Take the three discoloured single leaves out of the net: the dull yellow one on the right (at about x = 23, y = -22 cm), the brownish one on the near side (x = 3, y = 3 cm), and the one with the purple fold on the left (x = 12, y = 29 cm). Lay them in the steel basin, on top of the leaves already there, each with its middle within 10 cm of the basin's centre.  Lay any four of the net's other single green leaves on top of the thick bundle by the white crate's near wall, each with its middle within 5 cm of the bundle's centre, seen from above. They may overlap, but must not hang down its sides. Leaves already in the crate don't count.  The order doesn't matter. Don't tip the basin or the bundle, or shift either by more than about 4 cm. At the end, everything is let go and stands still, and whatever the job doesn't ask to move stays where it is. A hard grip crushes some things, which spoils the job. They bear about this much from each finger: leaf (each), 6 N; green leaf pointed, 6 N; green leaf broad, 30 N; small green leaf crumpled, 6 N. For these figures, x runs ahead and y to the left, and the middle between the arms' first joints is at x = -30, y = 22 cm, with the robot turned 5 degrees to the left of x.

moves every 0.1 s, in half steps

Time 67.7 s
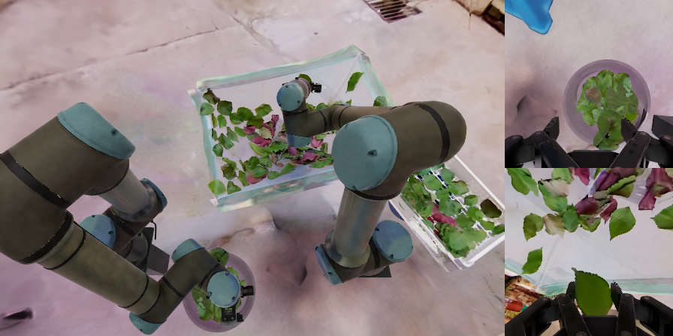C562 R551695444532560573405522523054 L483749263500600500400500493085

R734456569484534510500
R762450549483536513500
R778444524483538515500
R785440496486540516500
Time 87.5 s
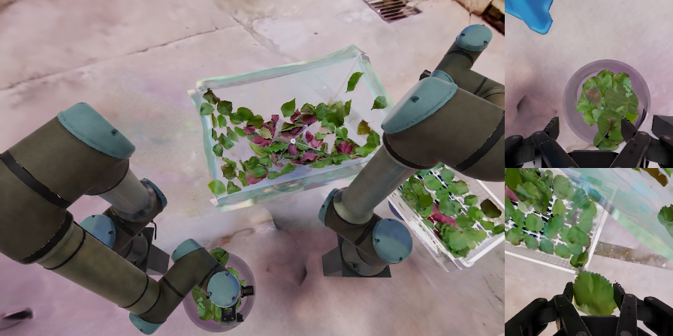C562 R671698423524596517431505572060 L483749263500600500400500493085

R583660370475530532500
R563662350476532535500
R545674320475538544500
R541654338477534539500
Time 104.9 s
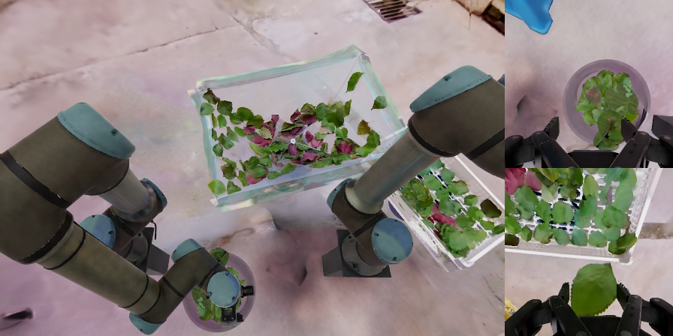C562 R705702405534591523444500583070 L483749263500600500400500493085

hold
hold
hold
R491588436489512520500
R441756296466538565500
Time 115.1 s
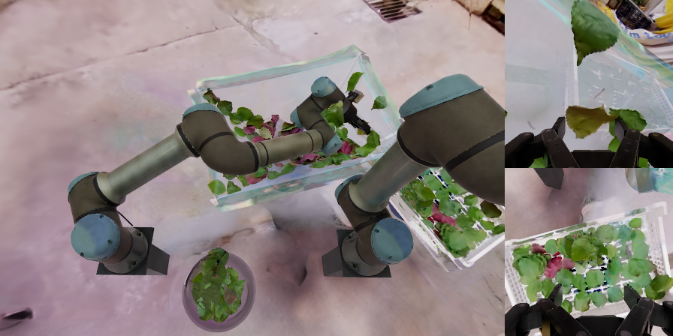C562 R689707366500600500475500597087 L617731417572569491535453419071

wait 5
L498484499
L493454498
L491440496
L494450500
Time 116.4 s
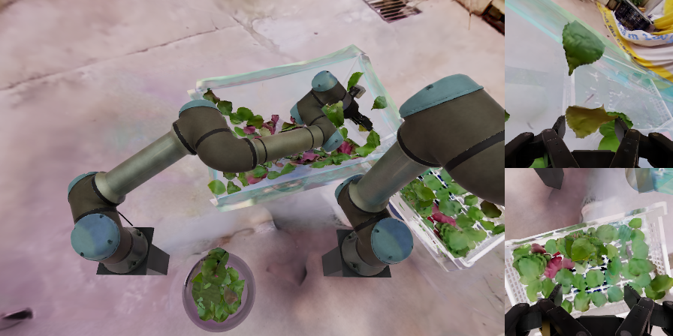C562 R689707366500600500475500597087 L616724416572569491535453419071

L500496500
L501492502
L501492502
L500496500
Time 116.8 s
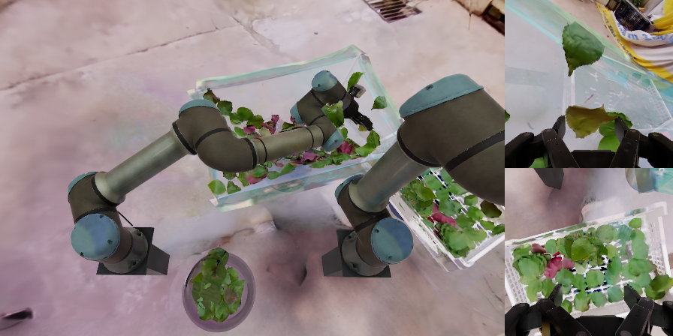C562 R689707366500600500475500597087 L616724416572569491535453419071

hold
hold
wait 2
L490498501501500504500
L465488501502498514500
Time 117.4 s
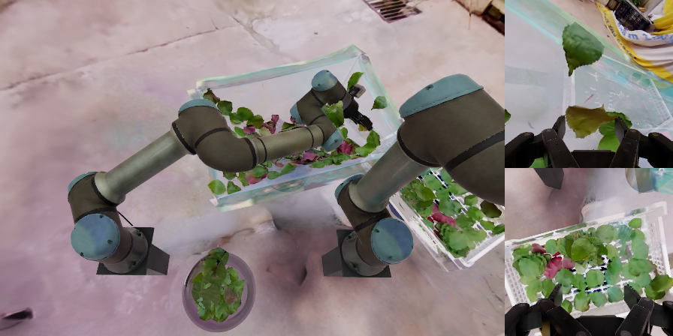C562 R689707366500600500475500597087 L615724416572569491535453419071

L423476498502494529500
L375466490503492541500
L333460479505494548500
L297458468506496554500
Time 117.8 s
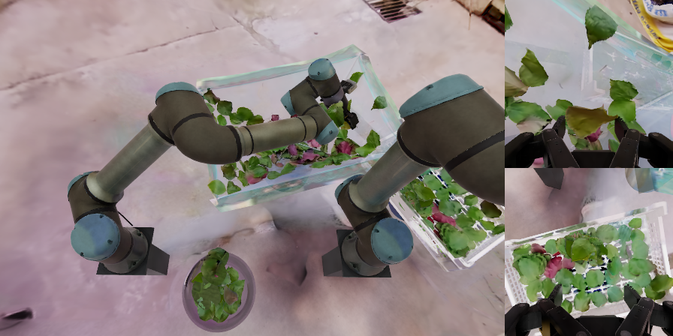C562 R689707366500600500475500597087 L591718414551586496549466420071

L280460460506498554500
L283466455505500550500
L315474459505502540500
L376484471503502526500
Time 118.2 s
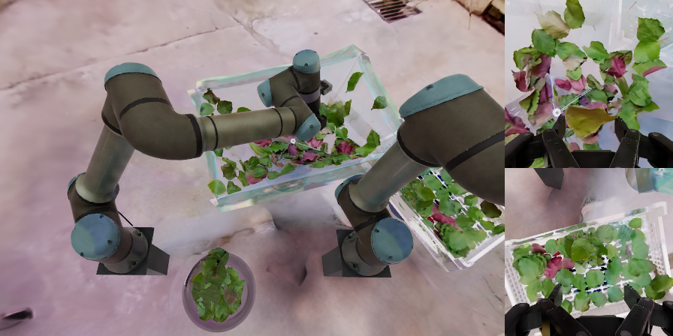C562 R689707366500600500475500597087 L555712407524597499557485419071

L442494487501500512500
L486500495
hold
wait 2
L500490461501508504500
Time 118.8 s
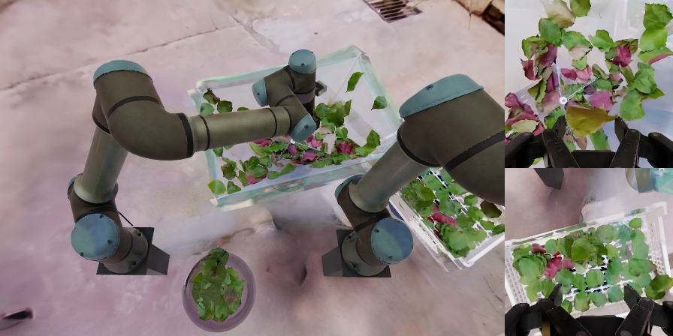C562 R689707366500600500475500597087 L550711405521598499557487419071

L489464360503528512500
L460434237506556523500
L465446292505544519500
L430442270506554523500
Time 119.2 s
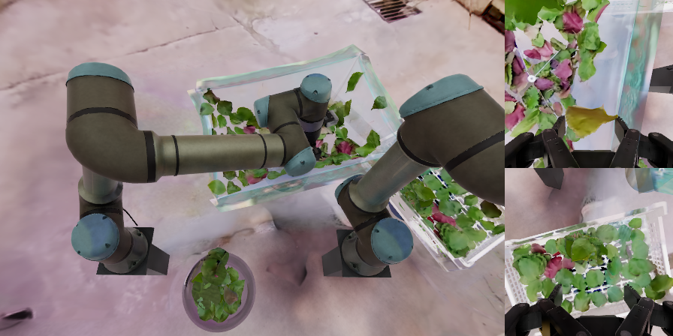C562 R689707366500600500475500597087 L545702370509600498535495407071

L392448270509560525500
L401454293508554521500
L403468356509544516500
L428484412506528513500
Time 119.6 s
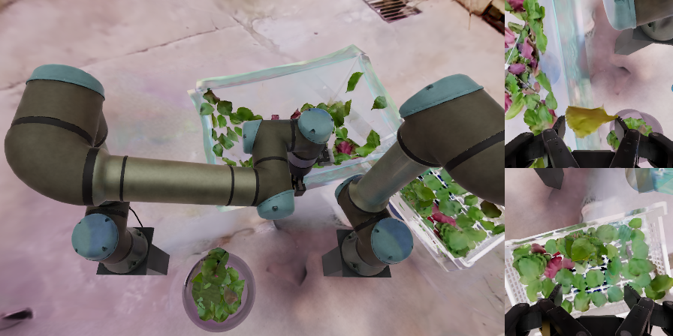C562 R689707366500600500475500597087 L531696341498600501510501400071

L438488424505526509500
L485498483501506502500
hold
hold
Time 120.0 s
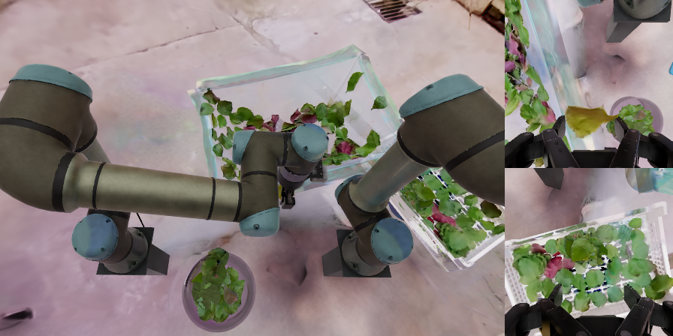C562 R689707366500600500475500597087 L523694331494600503499503400071

hold
hold
L504518484501502502500
L512568437500512508500
L515640370498524517500
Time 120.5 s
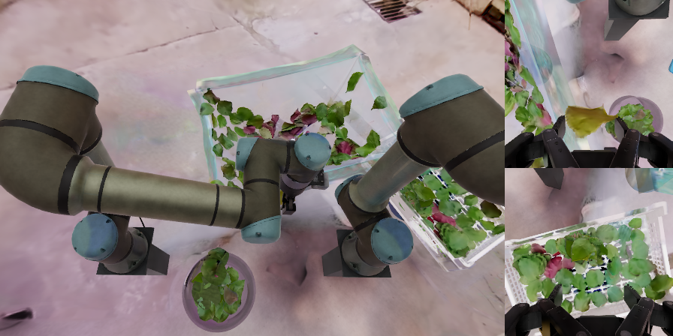C562 R689707366500600500475500597087 L524701325491600503494503400071

L500710307499536525500
L491652359499526519500
L459676341503532520500
L418708319505538526500
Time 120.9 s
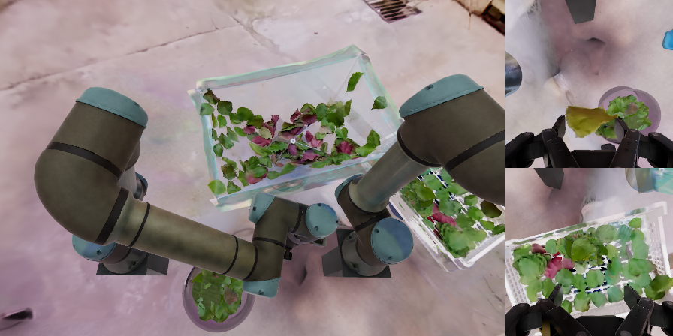C562 R689707366500600500475500597087 L523726301482598505479501402071

L421688337504534524500
L387682357507536525500
L345690372511540526500
L358668387510536522500
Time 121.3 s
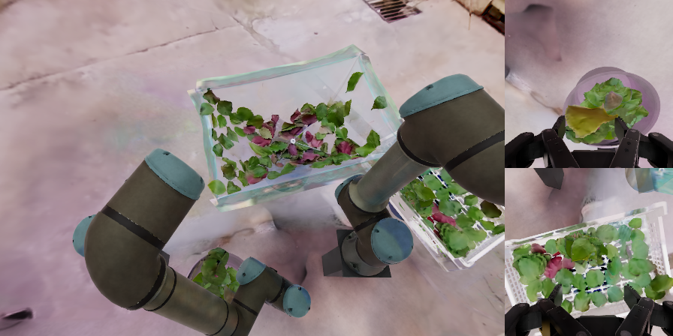C562 R689707366500600500475500597087 L498770267466592519451500413071

L350642429512532520500
L340630454513534519500
L293654461519544524500
L343606493517534516500
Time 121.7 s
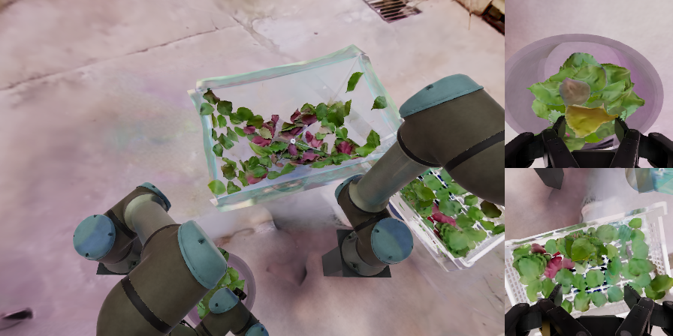C562 R689707366500600500475500597087 L468793259461585535433500426071

L400560506511520510500
L456526506505508505500
L488506501
hold
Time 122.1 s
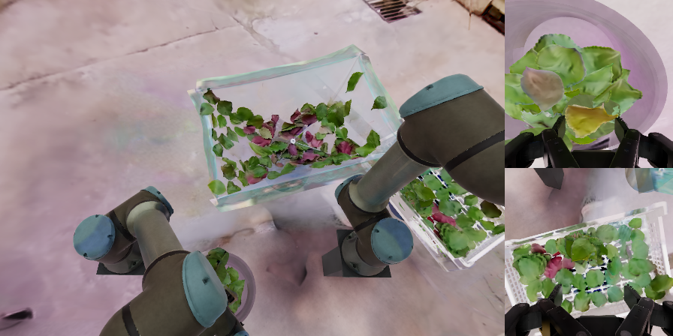C562 R689707366500600500475500597087 L459799260461583540429500430071

hold
hold
L500500500500500500517
L500500500500500500517
L500500500500500500517
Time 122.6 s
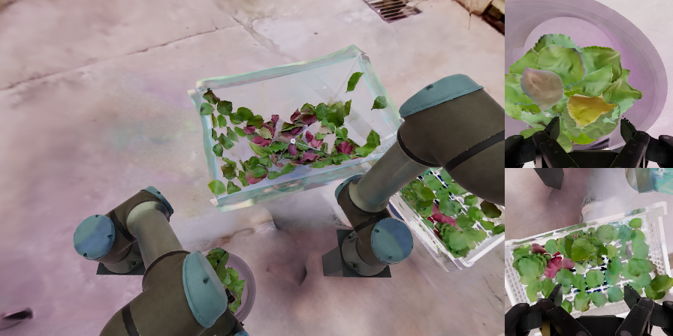C562 R689707366500600500475500597087 L459799260461583540429500430084

hold
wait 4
L503492497499500498500
L510470491494502493500
L519438485486502487500
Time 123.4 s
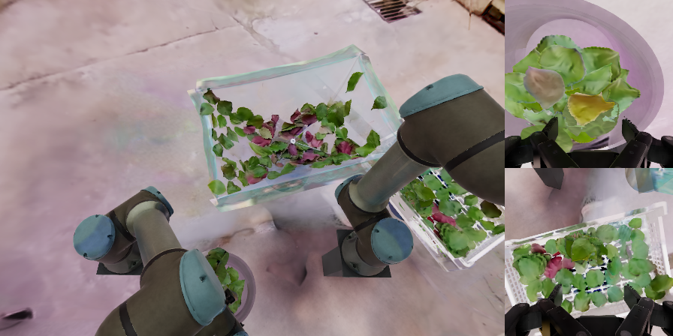C562 R689707366500600500475500597087 L460796259463584539428500430087

L524408481480502480500
L526388481475500476500
L524374483472500472500
L520370488469500471500
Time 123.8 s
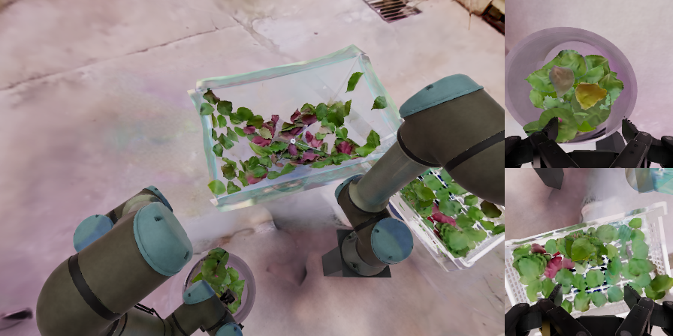C562 R689707366500600500475500597087 L464776256476594525428500431087

L516372498469500469500
L510382506469500471500
L503396512472500472500
L499416513475500478500
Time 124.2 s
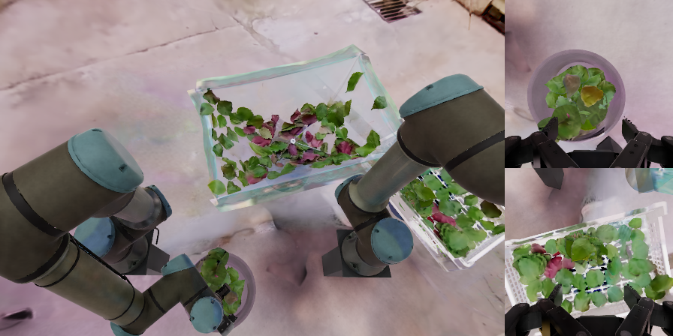C562 R689707366500600500475500597087 L465756257493599507428500431087

L497438513480498480500
L498462509489498489500
L499482504494500493500
L500494500
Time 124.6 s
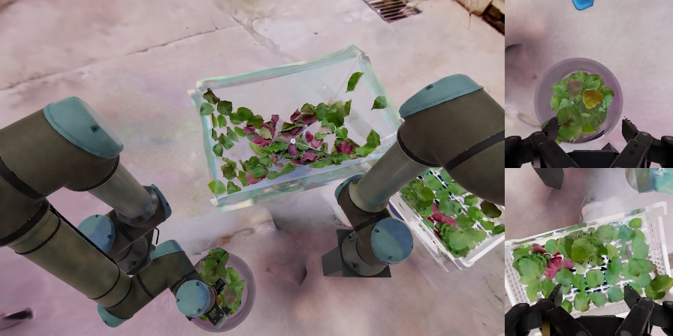C562 R689707366500600500475500597087 L465749258500600500428500430087

hold
hold
hold
hold
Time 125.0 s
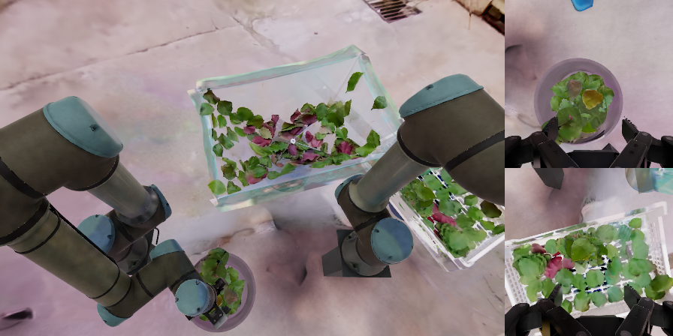C562 R689707366500600500475500597087 L465749258500600500428500430087

hold
hold
hold
hold
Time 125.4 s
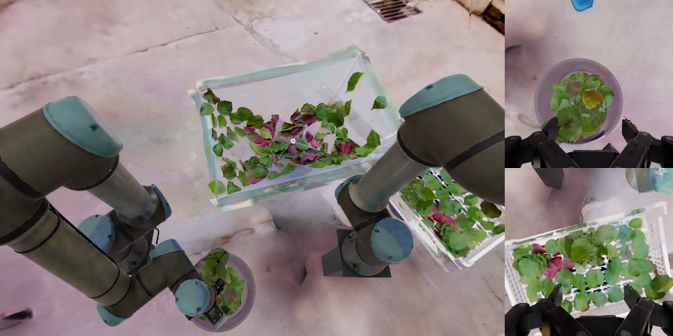C562 R689707366500600500475500597087 L465749258500600500428500430087

hold
hold
hold
hold
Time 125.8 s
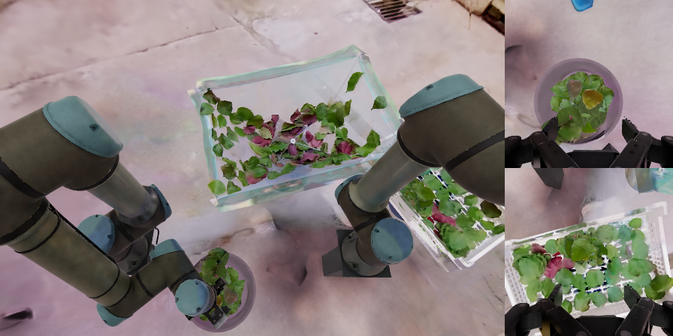C562 R689707366500600500475500597087 L465749258500600500428500430087

done
